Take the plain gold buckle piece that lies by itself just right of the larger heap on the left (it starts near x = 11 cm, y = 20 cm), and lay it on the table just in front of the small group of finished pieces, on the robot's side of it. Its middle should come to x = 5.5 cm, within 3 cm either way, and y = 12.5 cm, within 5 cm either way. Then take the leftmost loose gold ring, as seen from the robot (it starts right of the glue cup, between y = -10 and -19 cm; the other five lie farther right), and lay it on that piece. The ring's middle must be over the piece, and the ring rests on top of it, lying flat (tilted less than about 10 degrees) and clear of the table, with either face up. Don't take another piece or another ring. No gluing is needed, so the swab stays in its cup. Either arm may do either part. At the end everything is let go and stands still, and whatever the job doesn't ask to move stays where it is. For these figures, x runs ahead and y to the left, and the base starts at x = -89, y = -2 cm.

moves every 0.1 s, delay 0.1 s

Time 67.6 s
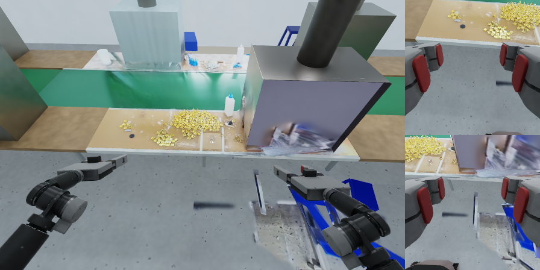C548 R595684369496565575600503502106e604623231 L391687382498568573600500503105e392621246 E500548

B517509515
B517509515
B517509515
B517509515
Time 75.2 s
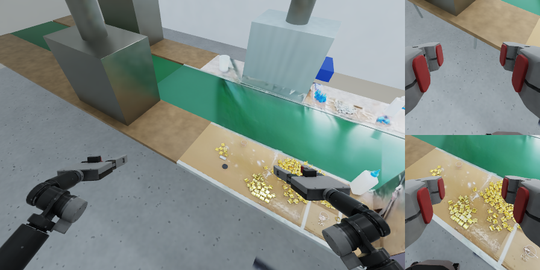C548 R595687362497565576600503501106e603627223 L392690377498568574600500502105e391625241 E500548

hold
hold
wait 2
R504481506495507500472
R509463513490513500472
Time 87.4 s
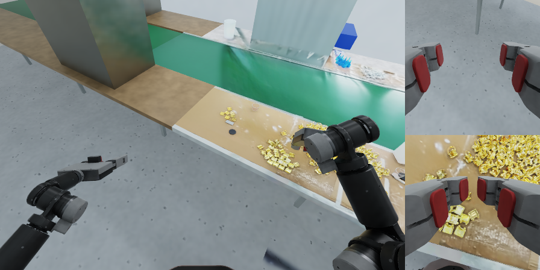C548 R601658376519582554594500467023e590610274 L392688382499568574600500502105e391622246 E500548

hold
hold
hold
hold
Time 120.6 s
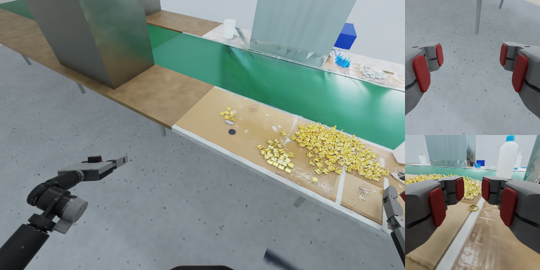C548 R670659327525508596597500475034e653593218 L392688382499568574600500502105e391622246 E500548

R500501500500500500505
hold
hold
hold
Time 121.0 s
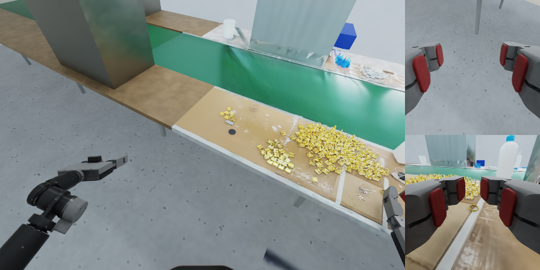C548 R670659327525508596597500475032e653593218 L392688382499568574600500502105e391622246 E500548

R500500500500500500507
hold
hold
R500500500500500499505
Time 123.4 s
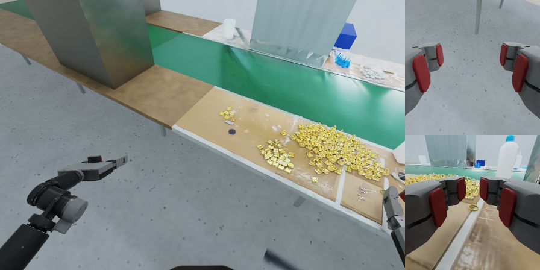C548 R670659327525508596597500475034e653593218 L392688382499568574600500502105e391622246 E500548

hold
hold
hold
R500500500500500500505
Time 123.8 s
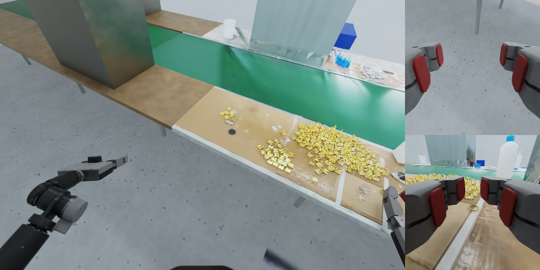C548 R670659327525508596597500475036e653593218 L392688382499568574600500502105e391622246 E500548

hold
hold
R500501500500500500505
hold
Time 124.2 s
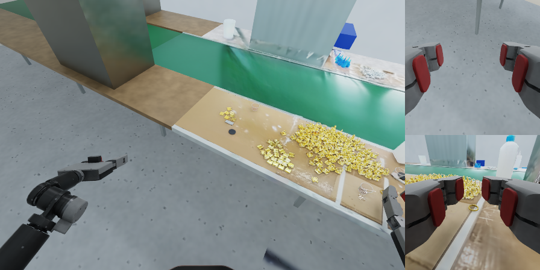C548 R670659327525508596597500475038e653593218 L392688382499568574600500502105e391622246 E500548

hold
hold
R500500500500500500505
hold
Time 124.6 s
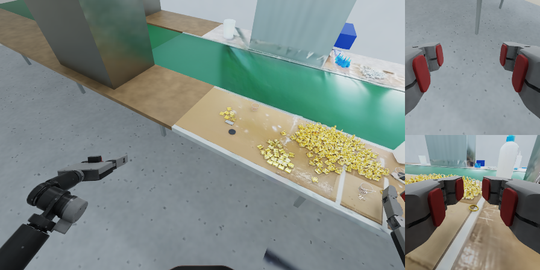C548 R670659327525508596597500475037e653593218 L392688382499568574600500502105e391622246 E500548

hold
R500500500500500500506
hold
hold
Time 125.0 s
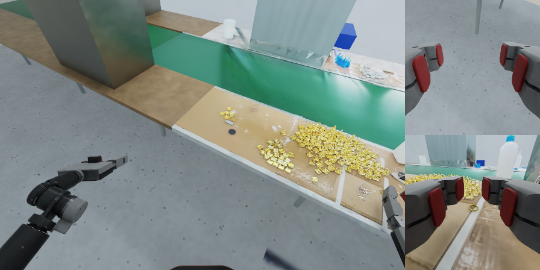C548 R670659327525508596597500475035e653593218 L392688382499568574600500502105e391622246 E500548

hold
hold
hold
hold
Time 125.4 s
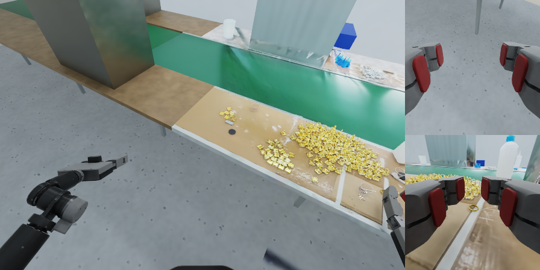C548 R670659327525508596597500475033e653593218 L392688382499568574600500502105e391622246 E500548

R500501500500500500506
hold
hold
hold
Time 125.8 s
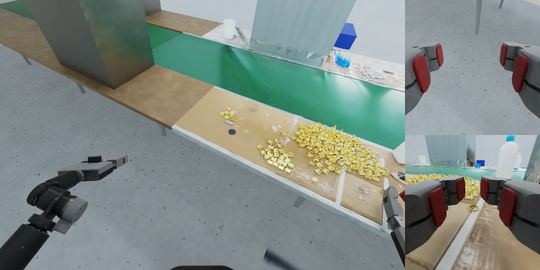C548 R670659327525508596597500475033e653593218 L392688382499568574600500502105e391622246 E500548

R500500500500500500506
hold
hold
R500501500500500500506
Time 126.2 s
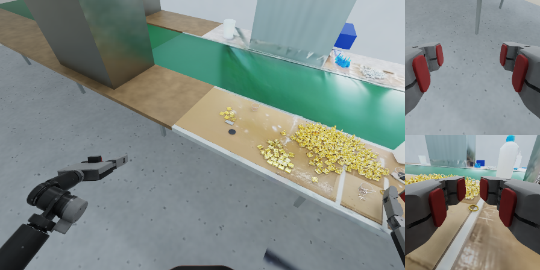C548 R670659327525508596597500475035e653593218 L392688382499568574600500502105e391622246 E500548

hold
hold
hold
R502514506500500503506
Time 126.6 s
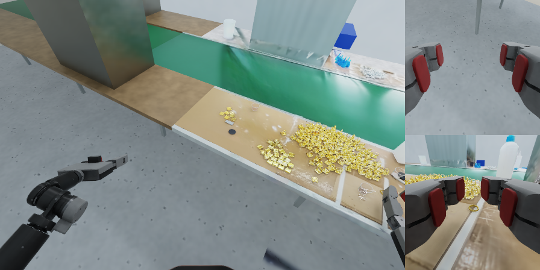C548 R670659327525508596597500475037e653594218 L392688382499568574600500502105e391622246 E500548

R505528512500500505500
R504523509
R501513503
R500508501
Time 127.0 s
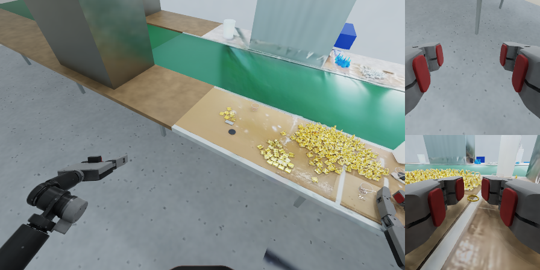C548 R672667330525510596597504475038e649599221 L392688382499568574600500502105e391622246 E500548

R500506501
R500505503
R501504505500500500506
R501502505
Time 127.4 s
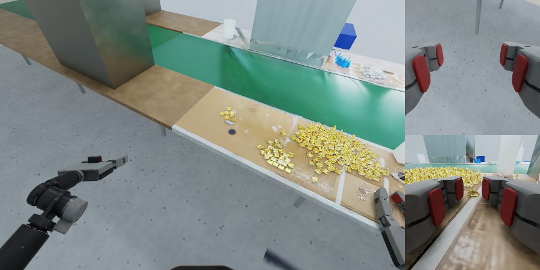C548 R672669331525509596597504474040e647602223 L392688382499568574600500502105e391622246 E500548

R501501505
R501502505
R501502506501500500507
R501501503
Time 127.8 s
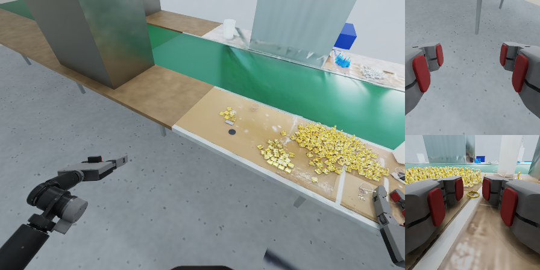C548 R672670333525509596597504474038e647602224 L392688382499568574600500502105e391622246 E500548

hold
hold
hold
hold
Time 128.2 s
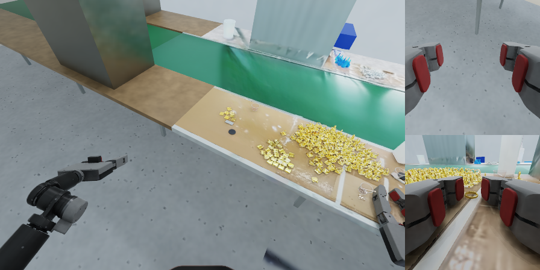C548 R673670334525508596597505475038e646603225 L392688382499568574600500502105e391622246 E500548

hold
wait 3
R499500501
R499500502
R499501502
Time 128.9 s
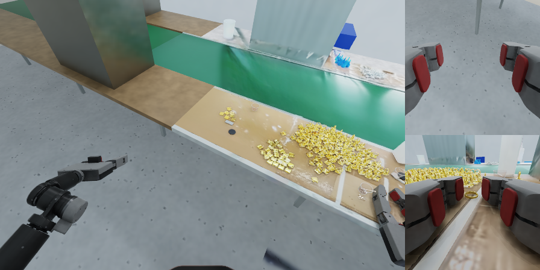C548 R673670334525508596597505474038e646603225 L392688382499568574600500502105e391622246 E500548

R500501502
hold
hold
hold
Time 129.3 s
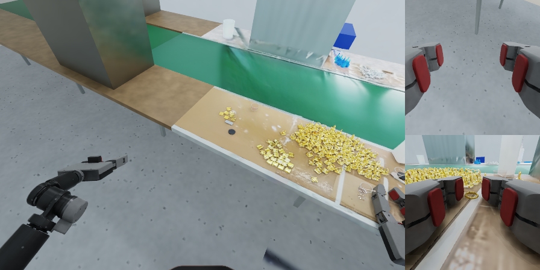C548 R672670335525508596597505474038e646604225 L392688382499568574600500502105e391622246 E500548

hold
R499501500500500500484
R499501500499500500484
hold
hold
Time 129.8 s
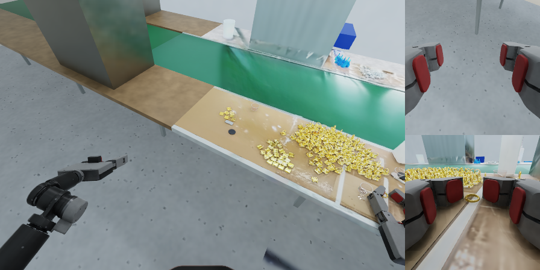C548 R673670335525509596597504474019e646603225 L392688382499568574600500502105e391622246 E500548

hold
hold
hold
hold
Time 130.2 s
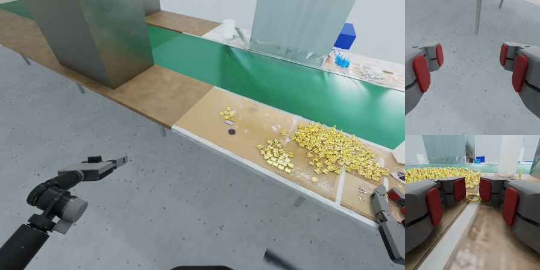C548 R672670335525509596597504474021e647603225 L392688382499568574600500502105e391622246 E500548

hold
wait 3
R500495500
R500489500
R499483496
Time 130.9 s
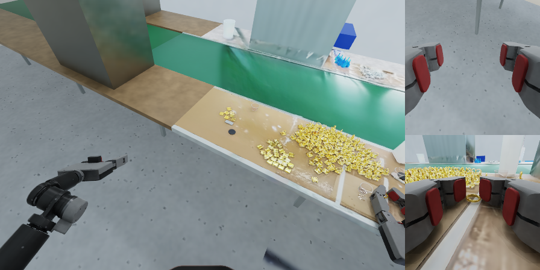C548 R672669335525509596597504475020e648601224 L392688382499568574600500502105e391622246 E500548

R498479492
R498487494
R499498498
hold
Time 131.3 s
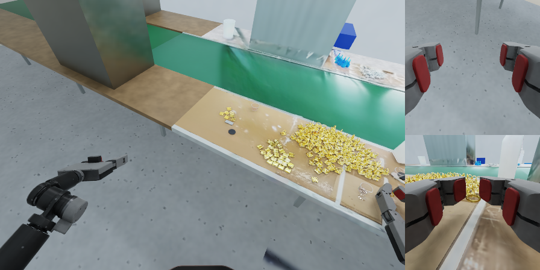C548 R671663333525509596597504475020e652596221 L392688382499568574600500502105e391622246 E500548

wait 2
R491498492
R482497482500500499500
R479497478500500498500
R479497478
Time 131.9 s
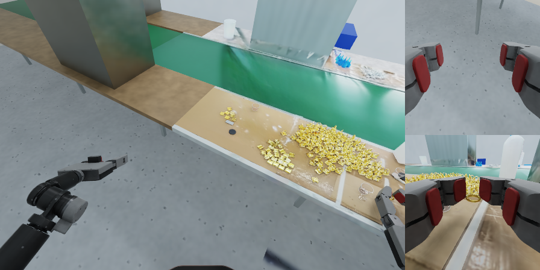C548 R667661328525509596597503475020e651596218 L392688382499568574600500502105e391622246 E500548

R478498478499500499500
R479498479499500498500
R471496477
R465494477
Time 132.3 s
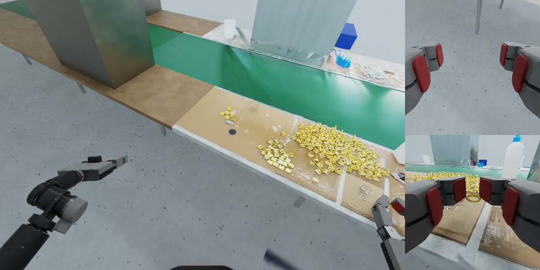C548 R657660319525508596597500475020e650596212 L392688382499568574600500502105e391622246 E500548

R464496497
R464497517
R465496526
R465496526
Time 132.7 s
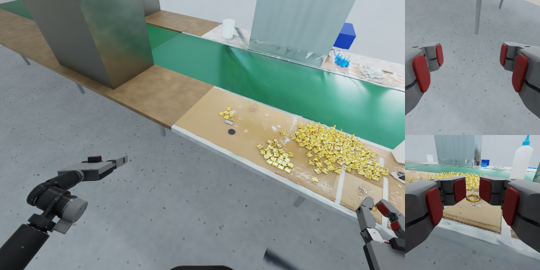C548 R641658319525509596597499475020e645600209 L392688382499568574600500502105e391622246 E500548

R465496525
R465496525
R465496525
R465496525
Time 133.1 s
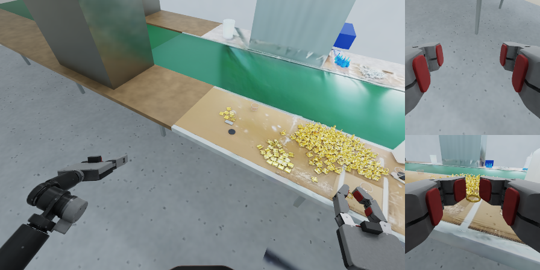C548 R626657330525509596597499475020e639607211 L392688382499568574600500502105e391622246 E500548

R475500525
R485503526
R487503527
R487503527
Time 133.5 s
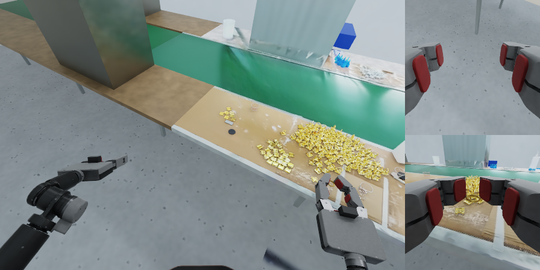C548 R616657341525509596597500475020e631614216 L392688382499568574600500502105e391622246 E500548

R489503522
R491502519
R495501510
R499500503
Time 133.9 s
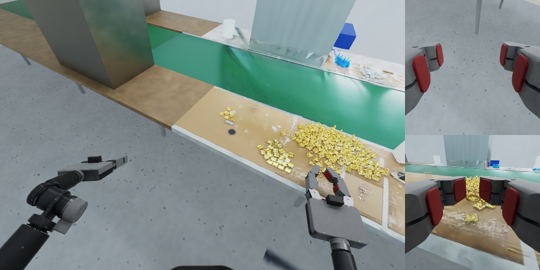C548 R612658350525508596597500475020e627618221 L392688382499568574600500502105e391622246 E500548

hold
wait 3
R501511500
R502522501
R502521501
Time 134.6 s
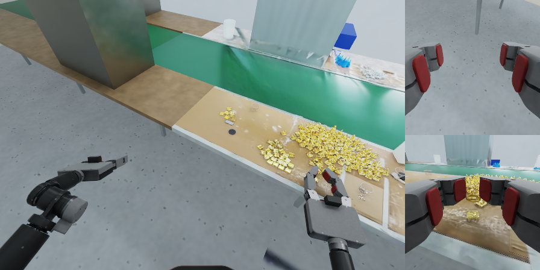C548 R612662350525509596597500475020e625618222 L392688382499568574600500502105e391622246 E500548

R500515501
R500509501
R500506500
R500503500
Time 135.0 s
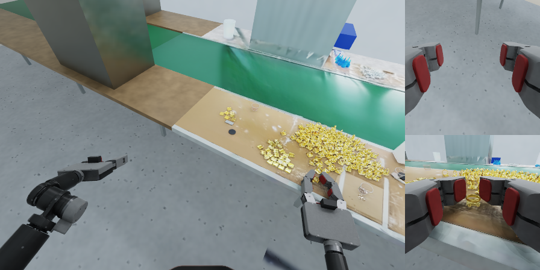C548 R612668350525509596597500475020e623620225 L392688382499568574600500502105e391622246 E500548

hold
hold
hold
R500500500500500500516
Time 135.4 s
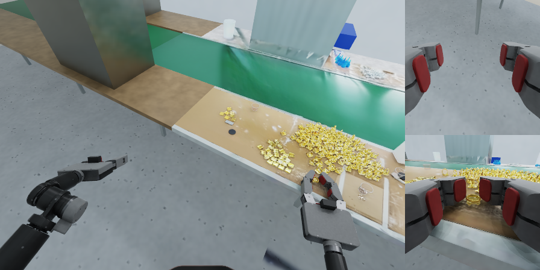C548 R612668350525509596597500475020e622620225 L392688382499568574600500502105e391622246 E500548

R500500500500500500516
R500500500500500500515
R500499500500500500515
R500498500500500500509
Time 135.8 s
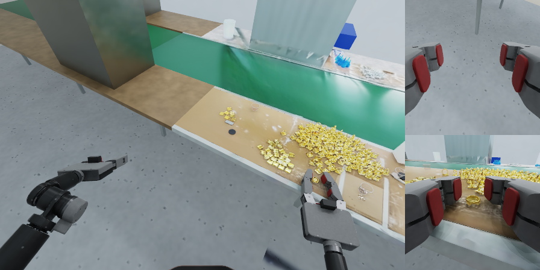C548 R612668350525509596597500475046e622620225 L392688382499568574600500502105e391622246 E500548

R500498500500500500507
R499492496500500500513
R498485492500500500515
R496482488500500500524
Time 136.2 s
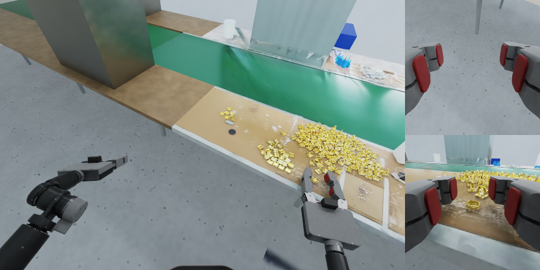C548 R612665350525509596597500475064e623619224 L392688382499568574600500502105e391622246 E500548

R496483485500500500522
R496483484500500501528
R496482484500500501521
R498491491499500500507
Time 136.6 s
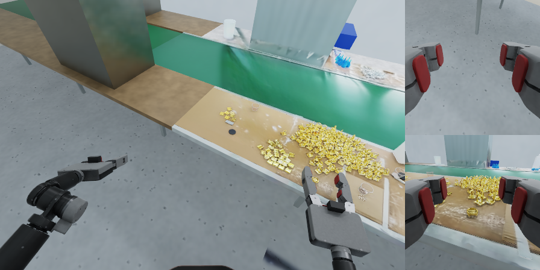C548 R610657344526508596597500474102e626617218 L392688382499568574600500502105e391622246 E500548

R499498498
hold
hold
hold
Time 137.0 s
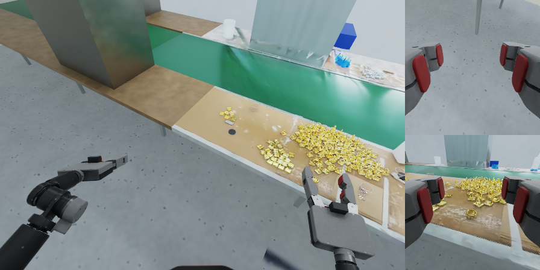C548 R610655342526509596597500474106e627616216 L392688382499568574600500502105e391622246 E500548

hold
hold
hold
hold
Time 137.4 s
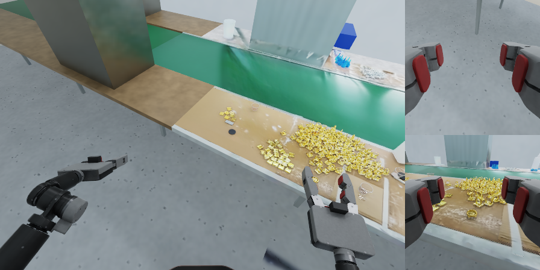C548 R610655342526509596597500474106e627616216 L392688382499568574600500502105e391622246 E500548

hold
hold
hold
hold
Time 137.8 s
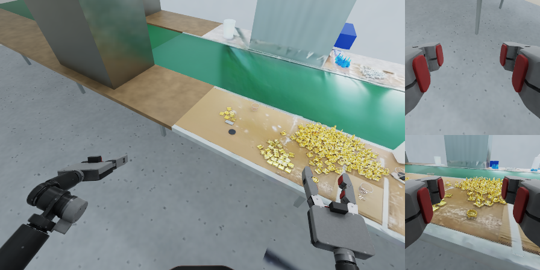C548 R610655342526509596597500474106e627616216 L392688382499568574600500502105e391622246 E500548

hold
hold
hold
hold
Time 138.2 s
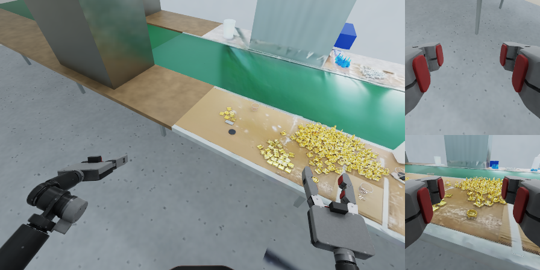C548 R610655342526509596597500474106e627616216 L392688382499568574600500502105e391622246 E500548

done
